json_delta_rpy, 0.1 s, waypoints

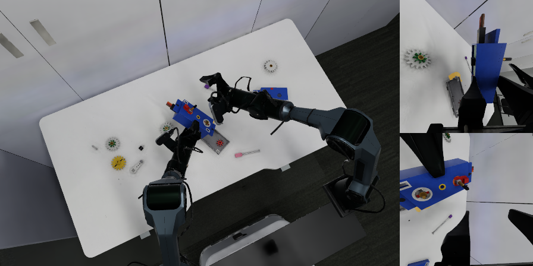R 491 -32 256, 71 40 -57, 59 10 80, 83. L 417 61 161, 68 -60 -42, -2 -59 81, 46. Camera 132 192 1229, 23 -13 -96, -43 -90 2

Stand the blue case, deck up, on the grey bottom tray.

{"right": {"position": {"x": -16.8, "y": 2.6, "z": -14.2}, "rotation": {"roll": 2.7, "pitch": 8.3, "yaw": -3.0}, "grip": 0.85}, "left": {"position": {"x": -7.5, "y": 2.5, "z": -11.0}, "rotation": {"roll": 0.6, "pitch": 1.3, "yaw": -0.6}, "grip": 0.30}}
